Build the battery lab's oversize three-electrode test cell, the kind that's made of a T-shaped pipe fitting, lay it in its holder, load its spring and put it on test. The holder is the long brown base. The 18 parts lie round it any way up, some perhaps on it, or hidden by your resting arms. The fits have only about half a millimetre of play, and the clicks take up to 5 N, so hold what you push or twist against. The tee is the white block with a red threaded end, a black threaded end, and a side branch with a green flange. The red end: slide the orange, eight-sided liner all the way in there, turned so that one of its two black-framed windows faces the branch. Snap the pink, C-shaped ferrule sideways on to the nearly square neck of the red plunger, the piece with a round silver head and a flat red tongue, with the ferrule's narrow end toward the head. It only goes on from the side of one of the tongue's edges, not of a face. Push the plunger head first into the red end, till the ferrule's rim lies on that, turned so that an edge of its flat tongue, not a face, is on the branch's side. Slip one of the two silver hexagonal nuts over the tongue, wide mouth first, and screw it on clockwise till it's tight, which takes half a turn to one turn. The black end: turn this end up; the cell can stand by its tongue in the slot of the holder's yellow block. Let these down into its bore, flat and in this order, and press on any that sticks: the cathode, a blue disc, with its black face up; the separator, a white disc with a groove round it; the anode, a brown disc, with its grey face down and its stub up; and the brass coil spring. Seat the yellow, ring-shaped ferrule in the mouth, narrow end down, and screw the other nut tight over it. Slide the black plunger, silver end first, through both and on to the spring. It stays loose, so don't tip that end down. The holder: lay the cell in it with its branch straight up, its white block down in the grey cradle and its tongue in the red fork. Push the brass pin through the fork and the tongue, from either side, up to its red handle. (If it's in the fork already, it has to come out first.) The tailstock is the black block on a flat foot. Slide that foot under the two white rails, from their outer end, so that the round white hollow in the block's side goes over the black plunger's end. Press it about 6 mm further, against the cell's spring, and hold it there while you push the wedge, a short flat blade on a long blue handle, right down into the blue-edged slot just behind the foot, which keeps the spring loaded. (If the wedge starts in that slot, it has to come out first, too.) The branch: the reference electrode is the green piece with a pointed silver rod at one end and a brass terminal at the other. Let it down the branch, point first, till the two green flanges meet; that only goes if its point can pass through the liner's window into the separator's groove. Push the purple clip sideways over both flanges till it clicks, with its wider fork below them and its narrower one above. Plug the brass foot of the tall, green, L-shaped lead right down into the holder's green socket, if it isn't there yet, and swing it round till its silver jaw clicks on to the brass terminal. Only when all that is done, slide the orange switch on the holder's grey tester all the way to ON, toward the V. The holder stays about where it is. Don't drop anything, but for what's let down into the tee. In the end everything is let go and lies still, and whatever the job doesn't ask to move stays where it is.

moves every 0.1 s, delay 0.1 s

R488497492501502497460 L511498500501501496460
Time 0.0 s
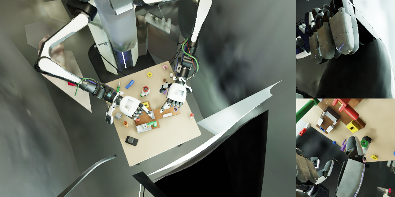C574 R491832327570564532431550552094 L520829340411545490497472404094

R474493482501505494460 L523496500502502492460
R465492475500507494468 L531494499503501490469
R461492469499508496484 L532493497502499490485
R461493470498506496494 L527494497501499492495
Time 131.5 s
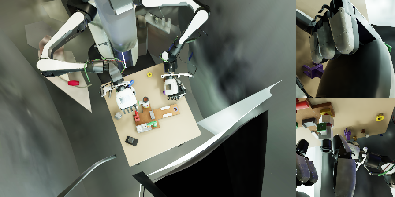C574 R482827340572567516480498598046 L550861362519598496480500402014

L499502500
L499502501
L499502501
L499502501
L499502501
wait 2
L498501500502502508500
L496500500504504515500
L500499501503503509489
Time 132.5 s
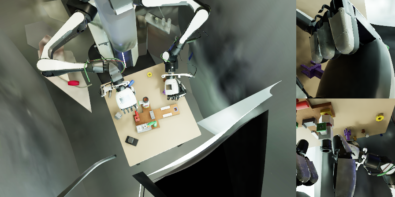C574 R482827340572567516480498598046 L549861361512599496480499402015

L501499502502502502489
hold
hold
hold
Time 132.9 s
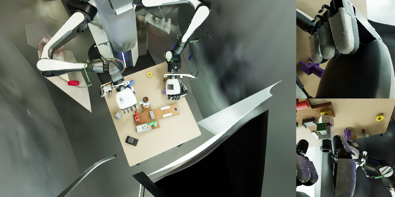C574 R482827340572567516480498598046 L549861361506600498477500403014

hold
hold
hold
hold
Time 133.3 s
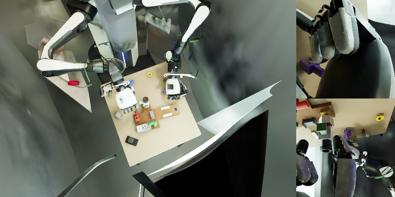C574 R482827340572567516480498598046 L549861362506600499477500403014

hold
L500492500
L499486500
L500480498
L503475495
L505480493496500498500
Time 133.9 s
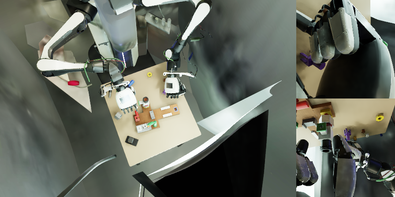C574 R482827340572567516480498598046 L546860364503600504476504403005

L509484492495499497500
L509489492496499497500
L508490492496499497500
L507490492496499497500
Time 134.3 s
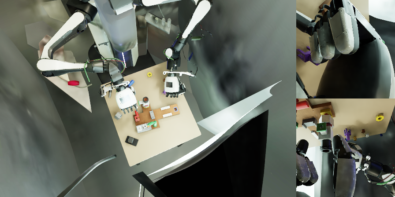C574 R482827340572567516480498598046 L546858364502600503476504403004

L508490492496499497500
L506493494497499498500
L504496497
L502498498
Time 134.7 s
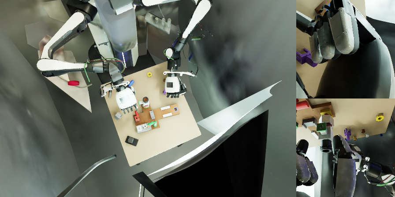C574 R482827340572567516480498598046 L547856363504600501477502403004

L501499499
hold
hold
hold
L500501500501503506530
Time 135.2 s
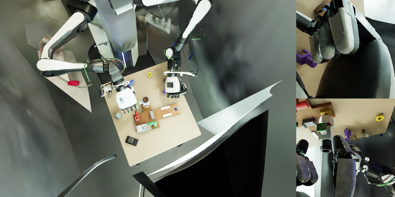C574 R482827340572567516480498598046 L547856363504600501477502403004

L501503500503506511530
L509502501504506510521
L514501502504505508514
L514501501503504507509
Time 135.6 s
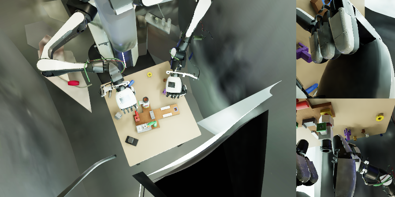C574 R482827340572567516480498598046 L545856362489599503469499405022

L513502501503504507507
L511502501503502506505
L510501501
L506501500
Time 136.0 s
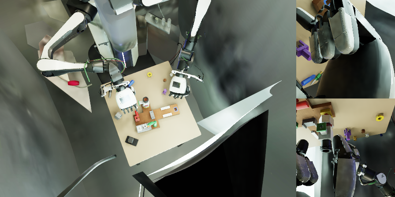C574 R482827340572567516480498598046 L548856362479597507464499407026

hold
hold
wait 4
L496502502501498500500
L492504504501497501500
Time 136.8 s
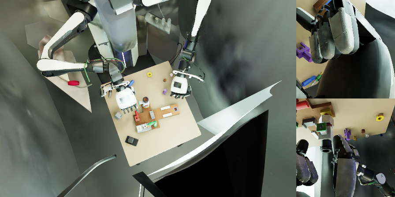C574 R482827340572567516480498598046 L550857362479598507466500406026

L490504504
L488504504501499501500
L490504503501497501500
L489503502501498502500
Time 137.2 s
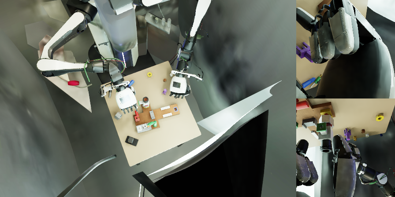C574 R482827340572567516480498598047 L548858364479597508470501405026

L493505501
L497506500
L499505499
L500505499
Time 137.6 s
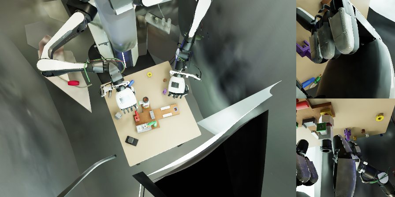C574 R482827340572567516480498598047 L546860364478597509470502405026

L499506499
L499505500
L498503500
hold
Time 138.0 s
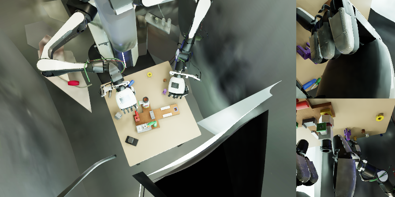C574 R482827340572567516480498598047 L546862364478597509470502405026

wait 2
L500501498
L499501498
L499501499500500500480
L499500499500500500480
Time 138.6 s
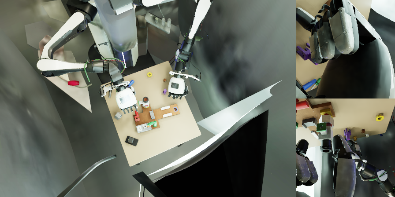C574 R482827340572567516480498598047 L546862364478597509470502405025

L499500499500500500488
hold
hold
hold
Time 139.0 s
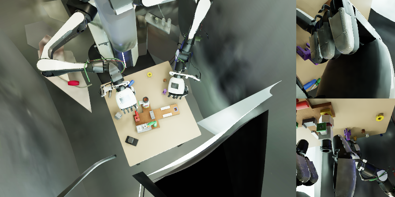C574 R482827340572567516480498598047 L546862364477597509470502405016

L500500500500500500504
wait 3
R503495499494495498484 L498486498500499501500
R506491499489490496484 L497472497500499502500
R505489500487488496490 L494467493500495508500
R503491500488489496495 L495469492501490512500
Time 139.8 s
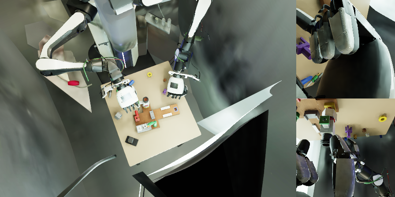C574 R485824339574566516471510595038 L543857363474596510471502404016

R503490499487489496500 L493473491502489515500
R503491499487489496500 L491475491501490516500
R503491499488489496500 L491476490501491516500
R502492499488489497500 L492477490502492516500
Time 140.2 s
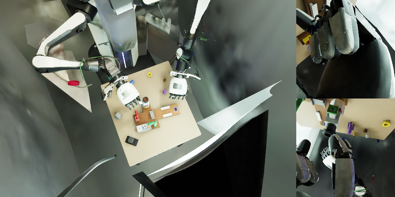C574 R488818339576563516458529586036 L539848360452588508485501401016

R502492498487489497500 L492477490502493517500
R502492498487489497500 L492477490501493518500
R502493497487490497500 L493478491501494518500
R502492496487490497500 L493479491502495518500
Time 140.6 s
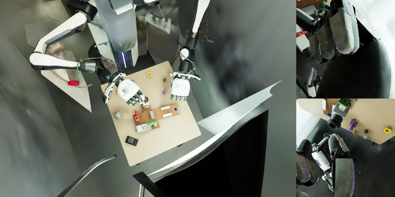C574 R491813339578560518448547571036 L534840357432573505494502400015

R502492495487490497500 L493480491502496518500
R502492494486490497500 L493481491502496518500
R502492493486491497500 L492481491501497518500
R502492493487491496500 L491482491501498518500
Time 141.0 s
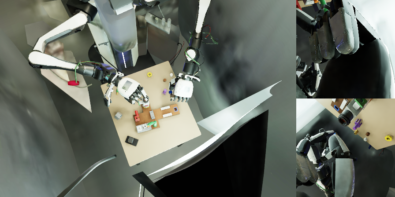C574 R493809339579558519442563551036 L530832354415552503500505400015

R503491493487490496500 L490483491501499519500
R504491493486490496500 L489483491501499519500
R504491493486491496500 L489484491501499519500
R505490493486490495500 L489485491501500519500
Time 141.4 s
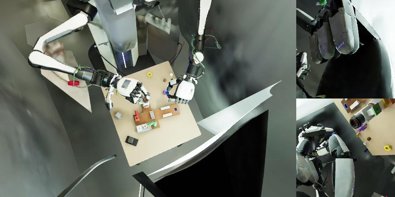C574 R495804338580556521440574530036 L526824350404527501501507400015

R507490495486489495500 L489486492501500519500
R507489494486490495500 L489486492501500518500
R507489494487490495500 L488487492501500519500
R507488495487490495500 L488487492500500519500
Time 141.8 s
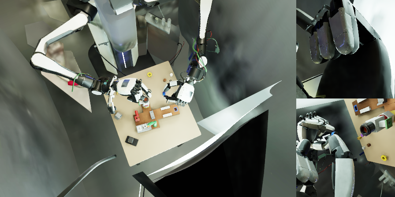C574 R497800337580555523443582505036 L521817347400500500500508400015

R505492495492494496500 L487488492500500518500
R503497496497499498500 L487488492500500518500
R501500499 L486488492499500519500
L486489493499500519500
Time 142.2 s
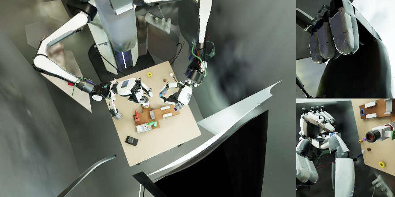C574 R499797336581554524446584494035 L517811343404473499500507400015

L486491494499500519500
L486492494499499518500
L490496497499500511500
L490497498500500510500
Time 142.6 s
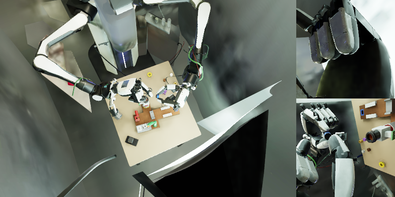C574 R499797336581554523446584494035 L513806340413450497500505400015

L492494496499499511500
L491494496499499511500
L493498499500500507500
L493499499500500506500
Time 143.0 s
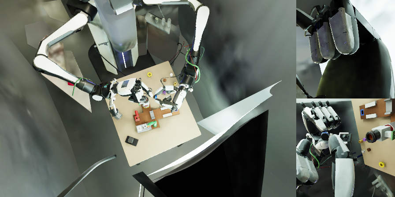C574 R499797336581554523446584494035 L510804338421439496501504400015

L495497498500499507500
L493496498500499509500
L492496499500499509500
L492497500500500507500
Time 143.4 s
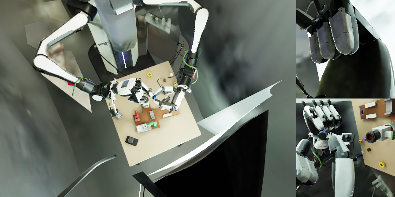C574 R499797336581554523446584494035 L509802337428431495503504400015

L494499501500501504500
L498500501
L500500500
hold
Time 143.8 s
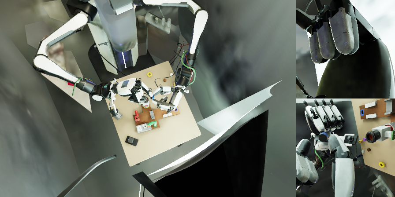C574 R499797336581554523446584494035 L507802337431428495503504400015

hold
R504504500
R507507500501499499500
R509508501
R508508501
R506506501
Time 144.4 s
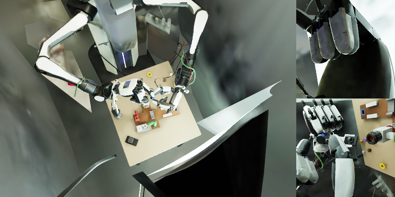C574 R501799336581553524447584494035 L507802337431428495503504400015

R505505501
R506505500
R506505500
R505504501
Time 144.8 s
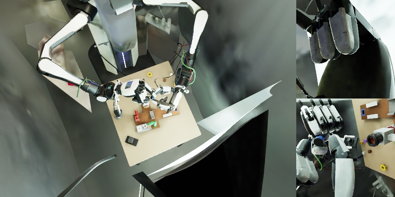C574 R503801336581553524447585494035 L507802337431428495503504400015

R502502501
R501501500
hold
hold
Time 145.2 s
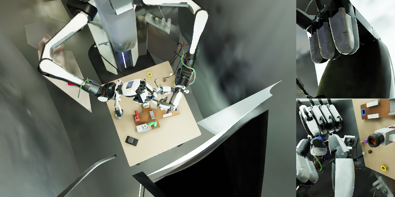C574 R504801337581553525447585494035 L507802337431428495503504400015

R499501499
R498500499
R498500499501500500475
R499500499501500500475
R499500500500500500485
hold
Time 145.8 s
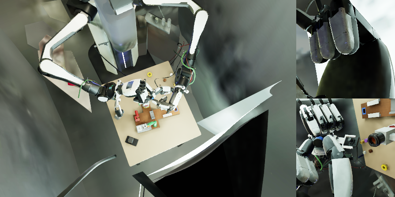C574 R504801337581552526448585494016 L507802337431428496502504400015

hold
hold
R500500500500500500504
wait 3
R501499501 L499500500500500500520
R502498502500499500500 L498501501500500500520
R501499501 L513503501500500500511
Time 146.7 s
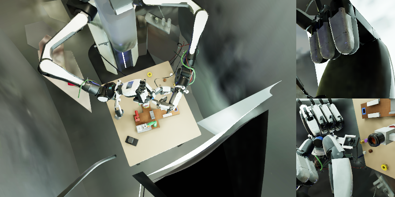C574 R504802337581552526447585495015 L507802337431427495503504400018

L527506501500501499508
R501497501 L530510502501499492508
R501498501 L526511505503498486507
R499499502502501506500 L518511512506500483506
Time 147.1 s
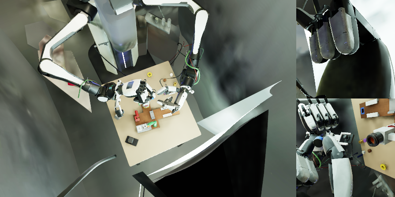C574 R504802337581553526446584495015 L514803338429430495502505400025

R497500503505502513500 L514511515508500482505
R495501504506503517500 L512510516508499482500
R494501503505504517500 L512509517507499481500
R494503503506505517500 L512510518506499481500
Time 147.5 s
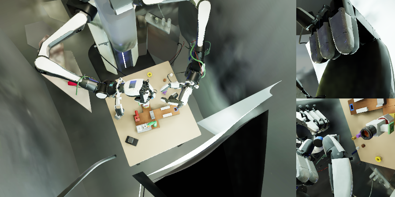C574 R503804338571565528432573501015 L518809343414450490503515401026

R494504503506505517500 L512510518506498481500
R495506504507505516500 L512512518506497481500
R495507504506505516500 L511512519505497481500
R496509505507505516500 L510513519505498480500
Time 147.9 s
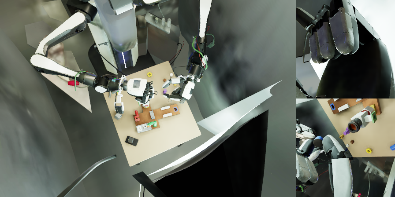C574 R501807339556577531417555513015 L522814350405473485510522403026

R497510505506506517500 L510513519505498480500
R497511505506506517500 L511513518504497481500
R499511508507505516500 L511513519503497481500
R501512507505505516500 L510514519503497480500
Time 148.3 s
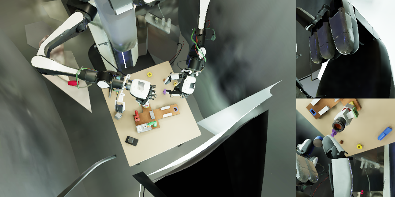C574 R498812340539585535409532526015 L525820357402500481518525405026

R501513506505505517500 L509514519502497480500
R502514506505504517500 L508514519502498480500
R502514505505505517500 L507515519502498480500
R503519505503503512500 L507515519502499481500
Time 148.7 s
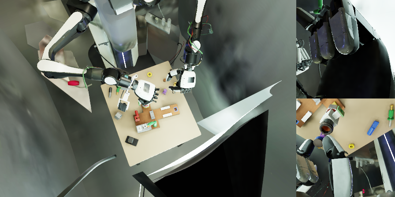C574 R497817341524589538406511533015 L528825363405525480526522406026

R503524505501500506500 L507516519502499481500
R502518504 L508517519502500480500
R500509502 L508517519503501480500
L507517519503502480500
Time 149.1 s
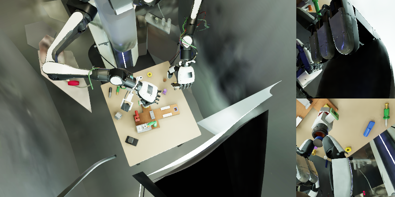C574 R497825343515590541407499536015 L532832370417552480533516407026

L506517518502502480500
L506519519503503480500
L505520519503504481500
L504520519503506481500
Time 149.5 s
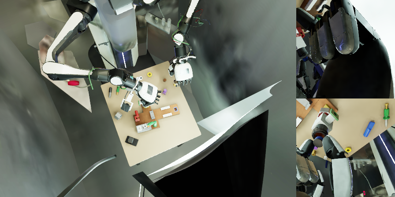C574 R497825343515590541407499536015 L536838376432571482534510407026

L504521520504506481500
L503522521504507482500
L503524521504508483500
L500516514503506490500
